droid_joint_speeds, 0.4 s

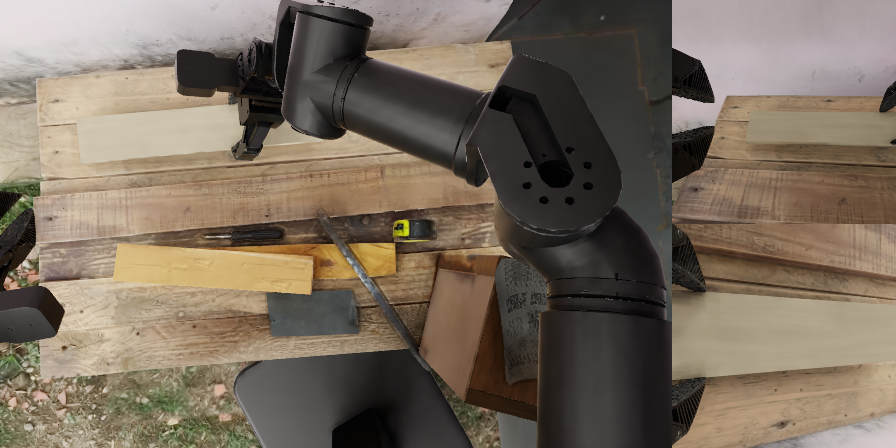R joints -82 -37 101 -67 -55 29 36, 589 -165 29, 20 45 -87, 90 -43 -1, 77. L joints -97 54 -105 -124 5 46 -29, 567 115 206, 64 -29 -71, -65 29 -70, 24. Camera 305 -210 758, 7 -4 -100, -50 -87 0

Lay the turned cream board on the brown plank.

[0.00, 0.00, 0.00, 0.00, 0.00, 0.00, 0.00, 0.61, 0.00, 0.00, 0.00, 0.00, 0.00, 0.00, 0.00, 0.75]
